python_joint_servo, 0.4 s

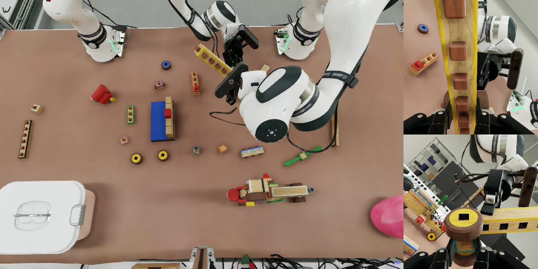R joints 81 48 6 -89 -102 87 91, 330 152 242, 99 3 10, -5 -69 73, 31. L joints -9 38 -30 -76 -18 70 90, 382 145 291, -80 -8 -59, -48 67 56, 32. Camera 830 28 933, -35 -2 -94, 0 100 -2
right.servo_j([1.409, 0.830, 0.098, -1.554, -1.786, 1.518, 1.587])
right.gripper.move(0.031)
left.servo_j([-0.161, 0.667, -0.518, -1.329, -0.309, 1.227, 1.571])
left.gripper.move(0.032)

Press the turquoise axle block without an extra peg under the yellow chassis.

right.servo_j([1.408, 0.830, 0.100, -1.556, -1.787, 1.518, 1.586])
right.gripper.move(0.064)
left.servo_j([-0.164, 0.671, -0.514, -1.313, -0.297, 1.221, 1.567])
left.gripper.move(0.000)
